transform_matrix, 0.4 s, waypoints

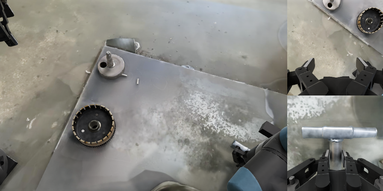R 398 -331 41, 0 0 -100, -8 -100 0, 24. L 326 338 309, 0 -1 -100, -65 -76 1, 85. Camera 144 -141 784, 37 22 -90, 52 -86 0
right matrix: 0.997 -0.083 -0.004 0.398 -0.083 -0.997 0.000 -0.331 -0.004 0.000 -1.000 0.041; gripper: 0.024
left matrix: 0.756 -0.655 0.002 0.326 -0.655 -0.756 -0.011 0.338 0.009 0.007 -1.000 0.309; gripper: 0.085

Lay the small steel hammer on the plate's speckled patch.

right matrix: 0.996 -0.084 0.002 0.401 -0.084 -0.996 -0.003 -0.332 0.002 0.003 -1.000 0.056; gripper: 0.000
left matrix: 0.756 -0.655 0.002 0.325 -0.655 -0.756 -0.011 0.338 0.009 0.007 -1.000 0.309
